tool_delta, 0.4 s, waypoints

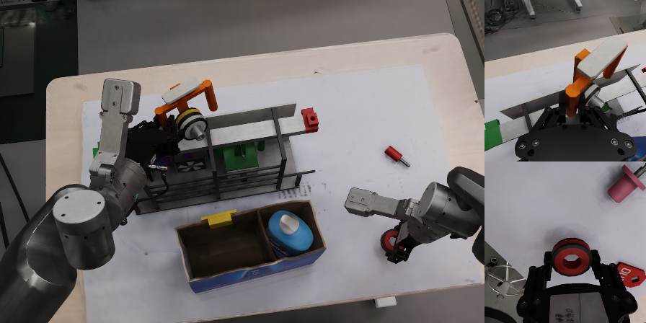R 300 989 209, -5 100 3, 39 0 92, 48. L -124 734 344, 24 53 81, 97 -14 -19, 14. Camera 1030, 0 93 36, 100 0 0

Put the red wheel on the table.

R499499505500499500456 L500500500500500500486
